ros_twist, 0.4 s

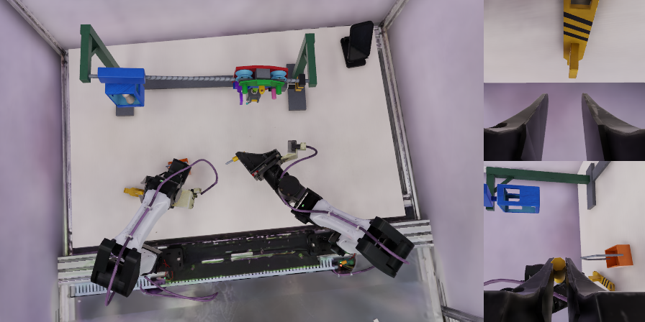R 283 -14 207, 85 51 -11, -3 -17 -98, 13. L 226 301 84, 17 39 -90, -96 26 -6, 33. Camera 40 21 1391, 19 -3 -98, -10 -99 1

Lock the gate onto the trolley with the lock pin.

right_twist: {linear: {x: 0.000, y: 0.000, z: 0.000}, angular: {x: 0.00, y: 0.00, z: 0.00}}
right_gripper: {position: 0.000}
left_twist: {linear: {x: -0.001, y: 0.000, z: 0.000}, angular: {x: 0.00, y: 0.00, z: 0.01}}
left_gripper: {position: 0.034}
